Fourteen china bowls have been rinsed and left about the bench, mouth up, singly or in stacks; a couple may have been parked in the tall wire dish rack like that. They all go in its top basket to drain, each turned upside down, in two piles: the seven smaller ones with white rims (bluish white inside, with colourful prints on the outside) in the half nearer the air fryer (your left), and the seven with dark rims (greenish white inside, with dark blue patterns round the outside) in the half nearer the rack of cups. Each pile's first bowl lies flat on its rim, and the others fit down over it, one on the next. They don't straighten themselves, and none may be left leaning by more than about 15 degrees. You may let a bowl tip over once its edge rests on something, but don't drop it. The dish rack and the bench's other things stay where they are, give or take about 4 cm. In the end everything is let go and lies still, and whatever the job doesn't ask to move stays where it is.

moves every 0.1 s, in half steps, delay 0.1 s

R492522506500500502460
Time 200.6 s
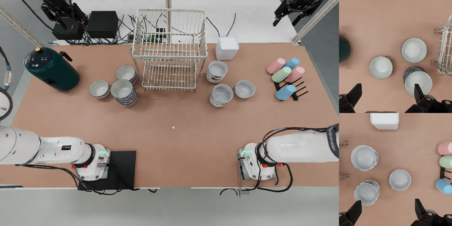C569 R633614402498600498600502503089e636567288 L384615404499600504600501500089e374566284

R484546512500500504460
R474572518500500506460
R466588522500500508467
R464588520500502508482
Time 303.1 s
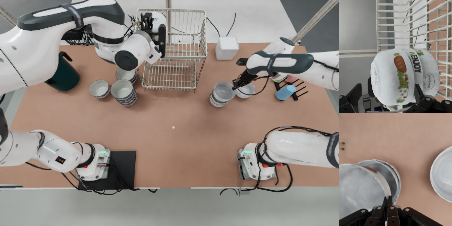C569 R604695368477597495596523518004e628565271 L478617410514539591495592461089e383565275

R392390472510496540496 L480416432492494494500
R398406472510494540496 L482432436490492492500
R406422472510496538496 L486448440486492490500
R430444478508496530496 L488468456488494494500
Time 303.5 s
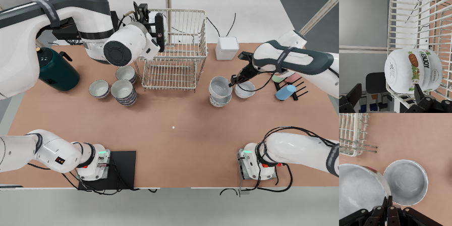C569 R590679364462592498591538519004e626565258 L476605402513542590503591458089e380563267

R430446478508496530496 L492476458486492490500
R426442478508496532496 L492478456484490488500
R416432478510496536496 L494474450482488484500
R430440482510496530496 L496472456486492488500
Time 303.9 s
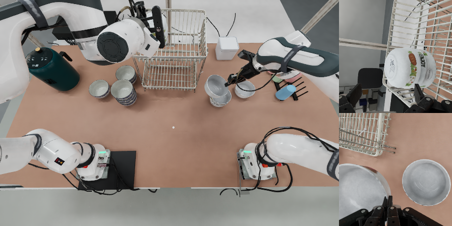C569 R581673360451587499585548520004e626565252 L475602396511547587513587452089e377563263

R430436480510496530496 L496466456486492486500
R426434478510498532496 L498464456484490484500
R418428474510498536496 L498462454480490482500
R432438480508498532496 L500464462484492486500
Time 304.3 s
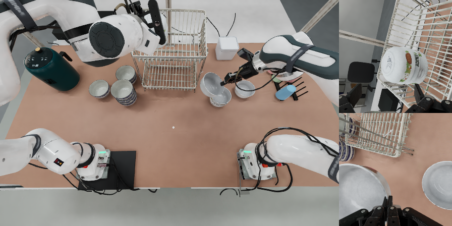C569 R570664357439579501577559522004e627566246 L474598389509554584526580446089e375563259

R432436478510498532496 L502464462484492484500
R428432478510498534496 L502464460484492484500
R420426476510498536496 L502462456482490480500
R434436480508498532496 L502466462486492484500
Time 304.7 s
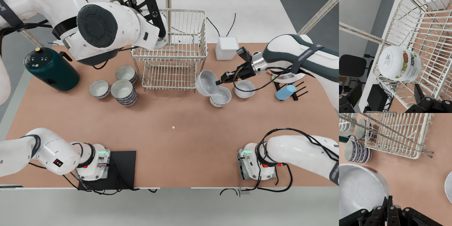C569 R562658354431572502570567524004e629567242 L474595385509559580535574442089e374563257

R432434482508498532496 L502464458484490482500
R428430484510498534496 L504464456482488478500
R420424484510498538496 L504462452480486476500
R434436488508498532496 L504466460484490480500
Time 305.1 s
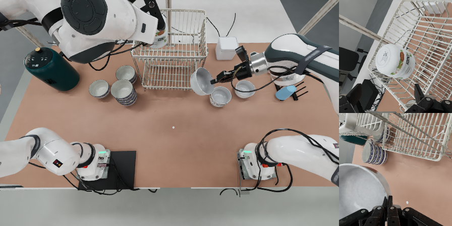C569 R552650351422563503561575526004e630568239 L474592379510564576545566439089e373564256

R434436492508500530496 L504464460484490480500
R428434496508500532496 L504466456482488478500
R418428500510500536496 L504462452480486474500
R430438504508502530496 L504466460484490478500
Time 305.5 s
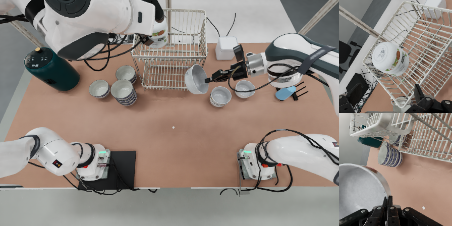C569 R541642348414550503549582528004e632568238 L474588373511570571556554438089e372564254

R426438510508502530496 L504464460484490478500
R420436518508502530496 L504466456484488478500
R410432522510502532496 L504464452480486476500
R420444524508502526496 L506466458484490478500
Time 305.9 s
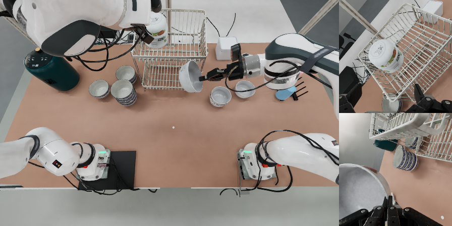C569 R532634346408539504538587531004e633568239 L474584368513573566566544439089e371564253

R416448528506502528496 L506464458484490478500
R410448532504502530496 L506464456482490476500
R402442534504502534496 L504462452480488474500
R416454534504502528496 L504466460484490478500
